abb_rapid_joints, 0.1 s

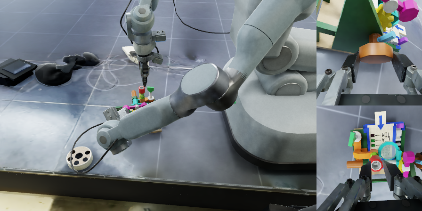R joints 21 66 -87 92 -23 23 -57, 415 -53 212, 1 0 -100, -16 99 0, 21. L joints 17 -63 45 -35 -38 6 74, 436 93 104, -23 -77 -60, -84 -15 51, 48. Camera 368 863 873, -1 -76 -65, -100 2 0
T_ROB_R: MoveAbsJ [21.3,66.4,-87.3,92.0,-22.6,22.9,-57.3], vmax, fine, tool0;
T_ROB_R: g_MoveTo 20.9;
T_ROB_L: MoveAbsJ [17.0,-63.3,45.3,-34.9,-37.7,5.8,74.0], vmax, fine, tool0;
T_ROB_L: g_MoveTo 47.9;

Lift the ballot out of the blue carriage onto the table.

T_ROB_R: MoveAbsJ [18.7,66.4,-88.5,94.3,-24.5,19.2,-56.8], vmax, fine, tool0;
T_ROB_R: g_MoveTo 28.7;
T_ROB_L: g_MoveTo 41.0;
